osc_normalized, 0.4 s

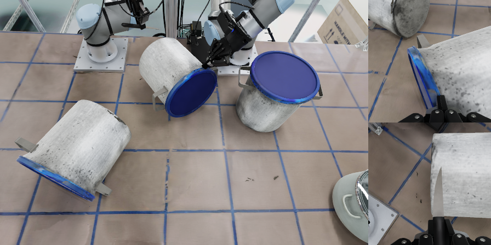R 196 -109 333, -8 9 -99, 82 58 -2, 17. L 320 128 261, 15 -64 -75, -98 -18 -5, 0. Camera 867 4 795, -49 6 -87, 2 100 6

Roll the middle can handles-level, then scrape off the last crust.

[0.044, -0.092, 0.144, 0.035, 0.092, -0.067, 1.00, 0.000, 0.000, 0.000, 0.000, 0.000, 0.000, 1.00]
